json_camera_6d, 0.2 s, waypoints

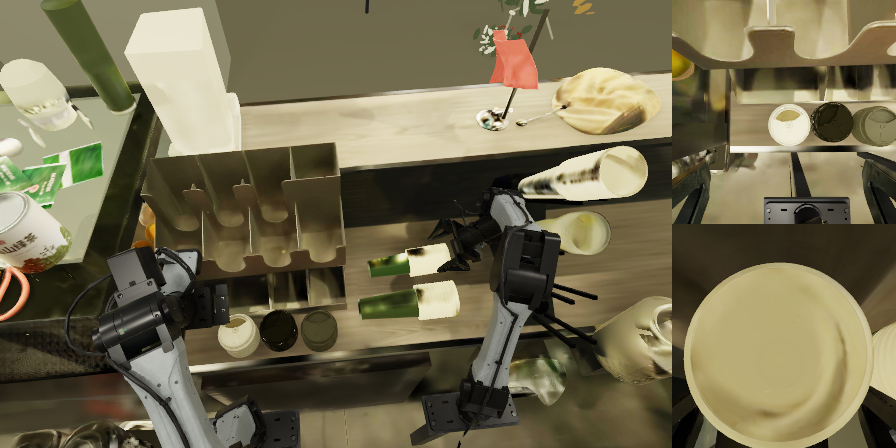R 281 81 1009, -66 47 58, 10 83 -55, 98. L -259 149 681, -4 10 99, 100 -8 5, 98. Camera 962, -2 -57 -82
{"right": {"position": [0.281, 0.081, 1.009], "rotation": [0.744, 0.307, 0.594, 0.101, 0.826, -0.554], "gripper": 0.098}, "left": {"position": [-0.259, 0.149, 0.681], "rotation": [-0.089, -0.992, 0.092, 0.995, -0.085, 0.051], "gripper": 0.098}}

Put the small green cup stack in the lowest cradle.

{"right": {"position": [0.280, 0.094, 1.028], "rotation": [0.742, 0.320, 0.589, 0.092, 0.822, -0.562], "gripper": 0.098}, "left": {"position": [-0.259, 0.148, 0.680], "rotation": [-0.089, -0.992, 0.091, 0.995, -0.085, 0.051], "gripper": 0.098}}
